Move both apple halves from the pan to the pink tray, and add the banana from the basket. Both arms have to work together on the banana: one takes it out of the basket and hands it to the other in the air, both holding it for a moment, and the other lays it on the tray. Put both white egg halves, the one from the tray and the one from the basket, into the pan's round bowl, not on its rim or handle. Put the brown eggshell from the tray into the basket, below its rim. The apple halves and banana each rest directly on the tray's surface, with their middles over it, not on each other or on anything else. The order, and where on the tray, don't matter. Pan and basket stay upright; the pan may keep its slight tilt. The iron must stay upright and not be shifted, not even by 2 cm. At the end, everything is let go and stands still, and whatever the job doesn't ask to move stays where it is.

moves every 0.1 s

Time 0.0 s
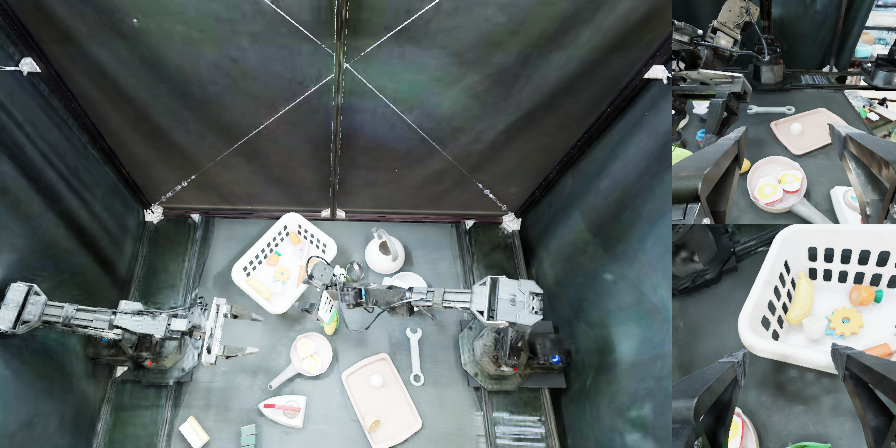C563 R482773335416552517531518593062 L464748303600505495495490401062

R501503489497502497495 L503502506503498503500
R502505478494503494495 L506503512505496507500
R504507465491504492500 L509503519507494510500
R504503458490504491500 L510500523509493511500
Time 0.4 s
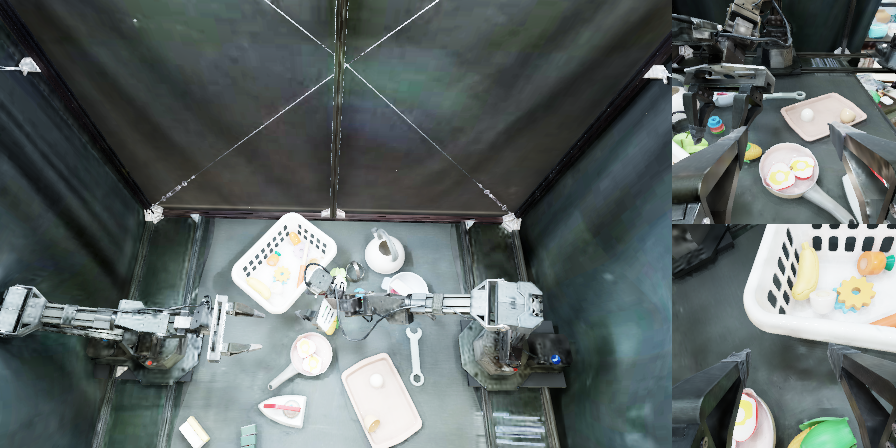C563 R484779328423562517538522590057 L465752306599516499500495400062

R503498463491504493500 L509498522508494509500
R504496463492504493500 L508497521508494509500
R507495463492505493500 L508497522508495509500
R508494461492505493500 L507497522508495510500
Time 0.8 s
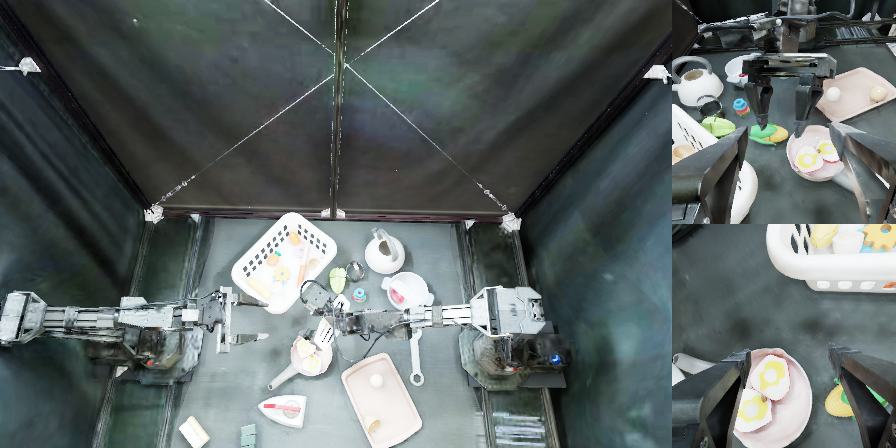C563 R488783315433573514546526585057 L467754313595529507506505400062

R510494461492504493500 L505497522507495511500
R512496462493504492500 L504496522507496511500
R513494461493504493500 L503497522507497511500
R507492474495502496500 L503495515504498507500
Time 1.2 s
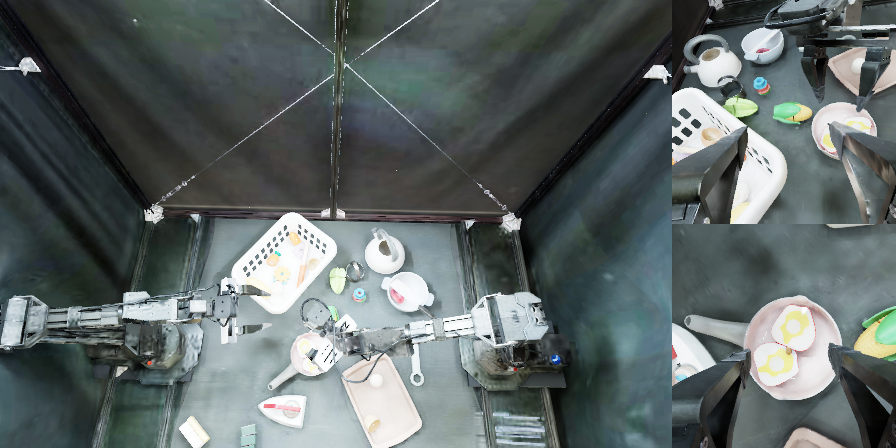C563 R493786303443581512554526580057 L468756319590541514508514401062

R508491475496502496500 L501493515502497506500
R512492472495503495500 L500494517503498508500
R517496465495503493500 L499494522505498511500
R510493472496501496500 L500494516503498507500
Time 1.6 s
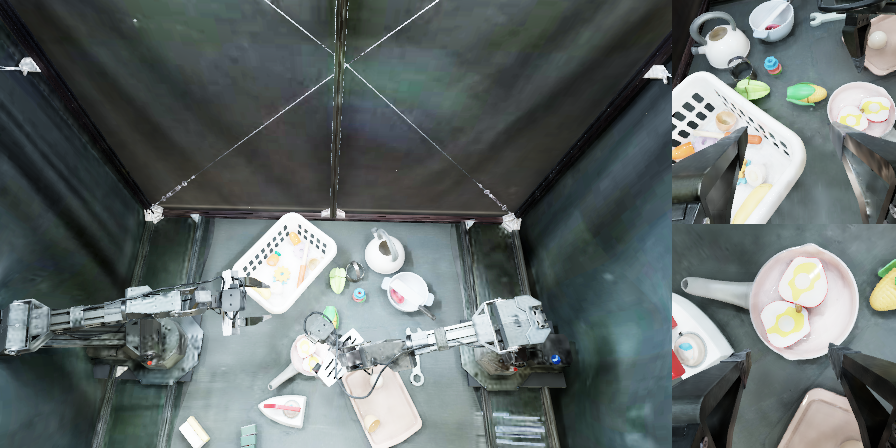C563 R499789292453588508559524577057 L467757326583553518508520402062

R511493475497501496500 L499493515502498507500
R515494473496503494500 L497493516503500509500
R519497468495503492500 L495493520503499511500
R512495474497501496500 L497492515502499507500
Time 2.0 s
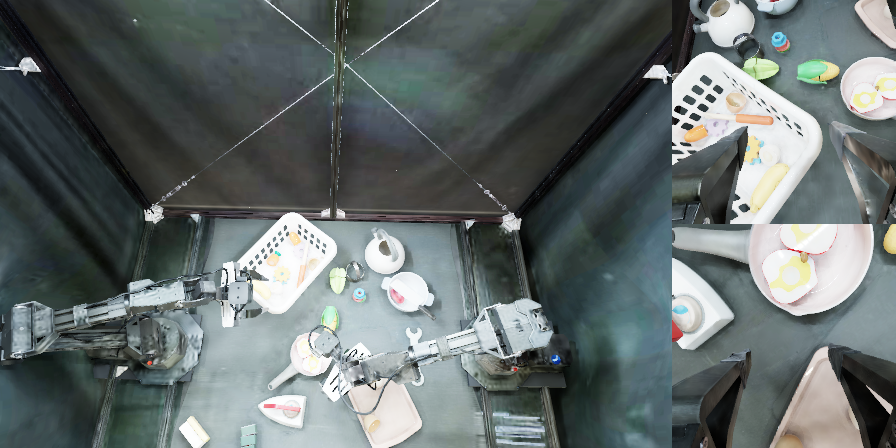C563 R506791283463593506564521574057 L465758330575564520506523403062

R513495475497501496500 L496492513501500507500
R517497474497502494500 L494491515502501509500
R523499468497502491500 L492491518501501511500
R514496476498501495500 L495491513501500507500
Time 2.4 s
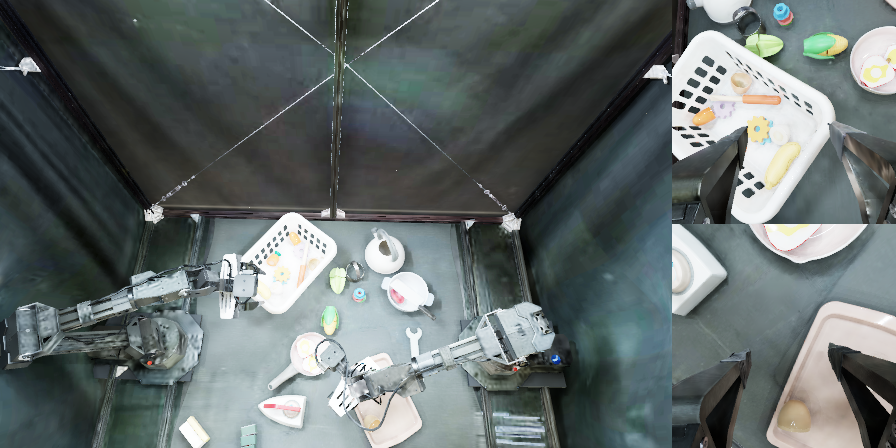C563 R513792275472596504567517572057 L462759335565573520501525403062

R516498477498501494500 L494490512500501506500
R520500477498501493500 L491489513500503508500
R526502471498501491500 L487488517499502511500
R518501478498500494500 L493488511499501507500
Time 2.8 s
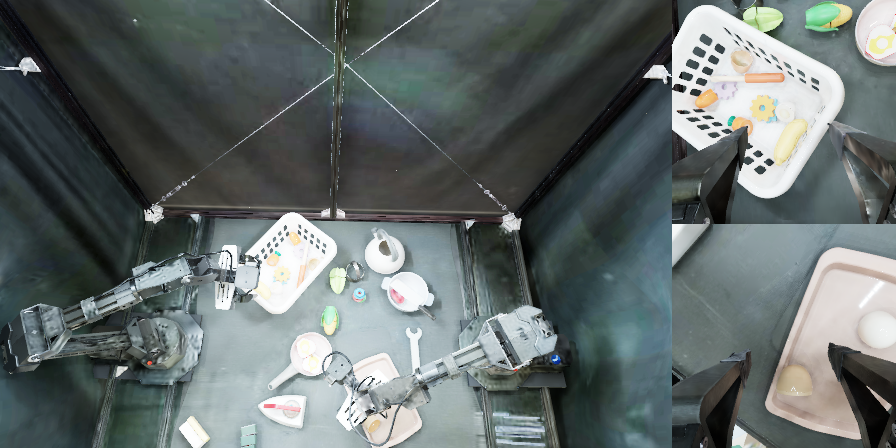C563 R521793267481598502569512571057 L458758339555581517495524403062

R519501479499500493500 L491488509498503507500
R522502480499501492500 L489487509498505508500
R523502479499501491500 L486487512497503508500
R517501482500500494500 L490487509498502505500
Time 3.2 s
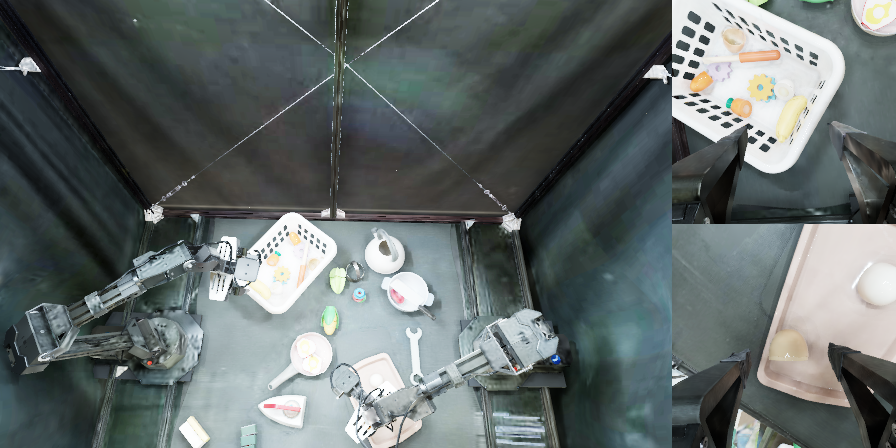C563 R529795261491600501571505570057 L453757342546588512488519403062

R513500487500501495500 L490486506498504505500
R509499490500501497500 L490486506497505505500
R508499490500500497500 L490486506497504504500
R506498491 L491487505497503503500
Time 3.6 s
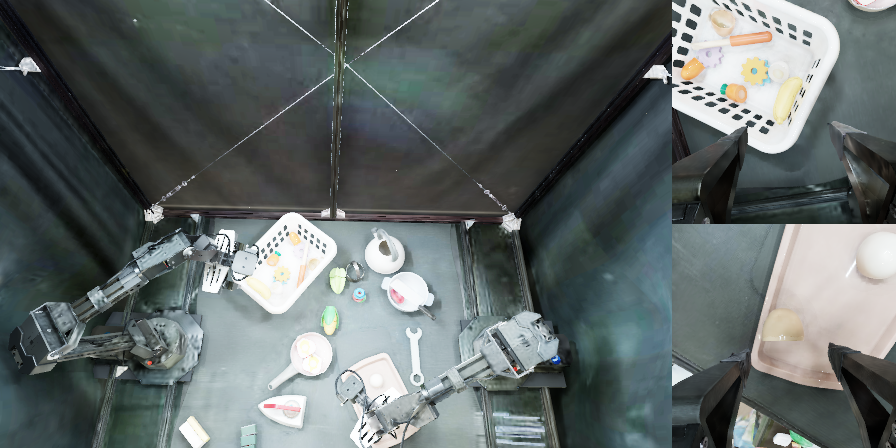C563 R533795258496600501571502570057 L449755343538592506481514403062

R505498492500500498500 L494486504498503502500
R502498495 L495487503498502502500
R500498497 L495488503499502501500
R499498498 L494488503499503501500
